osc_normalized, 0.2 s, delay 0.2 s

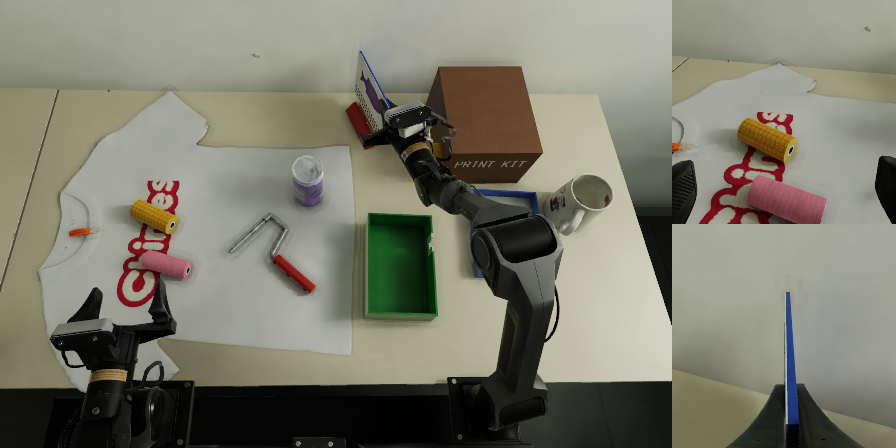R 578 -136 149, 93 34 -12, 35 -94 -1, 5. L 178 316 178, 97 9 -25, 11 -99 6, 100. Camera 2 -1 874, 39 -3 -92, -2 -100 3

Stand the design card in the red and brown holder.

[0.002, 0.001, -0.034, 0.000, 0.000, 0.000, 1.00, 0.000, 0.000, 0.000, 0.000, 0.000, 0.000, -1.00]
